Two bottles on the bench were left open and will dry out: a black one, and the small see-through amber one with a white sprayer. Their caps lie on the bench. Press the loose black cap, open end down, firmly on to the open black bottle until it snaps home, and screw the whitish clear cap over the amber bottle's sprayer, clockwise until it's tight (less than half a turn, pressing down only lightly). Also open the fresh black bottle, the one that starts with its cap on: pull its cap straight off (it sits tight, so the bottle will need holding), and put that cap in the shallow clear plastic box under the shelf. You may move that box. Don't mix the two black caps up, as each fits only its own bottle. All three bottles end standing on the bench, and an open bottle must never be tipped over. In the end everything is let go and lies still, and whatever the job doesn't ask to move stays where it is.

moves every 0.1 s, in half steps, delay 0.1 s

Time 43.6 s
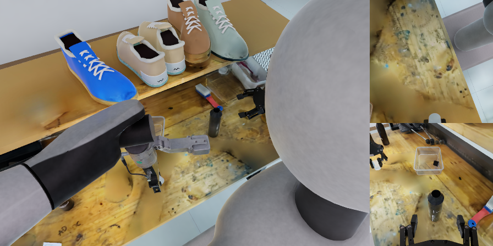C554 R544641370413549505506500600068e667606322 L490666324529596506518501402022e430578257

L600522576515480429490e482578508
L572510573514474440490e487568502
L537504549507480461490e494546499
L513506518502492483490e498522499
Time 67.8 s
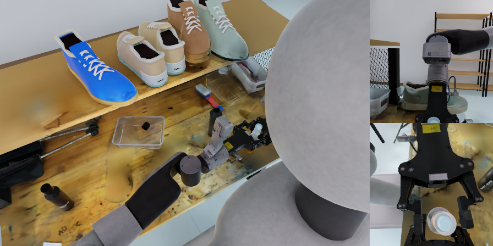C554 R559668355440572466453503588037e663602334 L560652358583499556556494418043e448645265

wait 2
R500486500 L481484490500500500506
R500472500 L463470476500500500506
R500462500 L452464470
R500462500 L452464470
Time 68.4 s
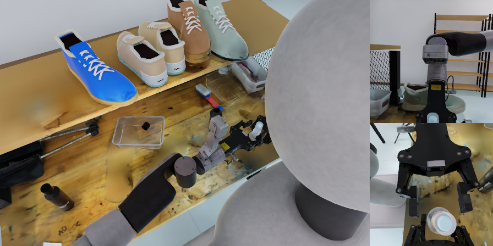C554 R559664354440572465453503588037e663602334 L555647354583498556556493417048e445642261

R497476501 L470478484
R499492502 L488494496
hold
hold
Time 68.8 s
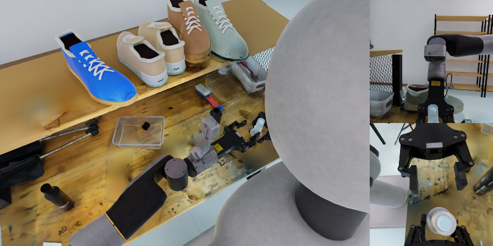C554 R559661355439572466454502589037e664604331 L551644352583499556556494418048e442639258

R497498510501508503490e504504493
R490492536502528505490e510516476
R492488566501552507490e517530455
R507486594500572509490e520542436
R535490609499584506490e519550422
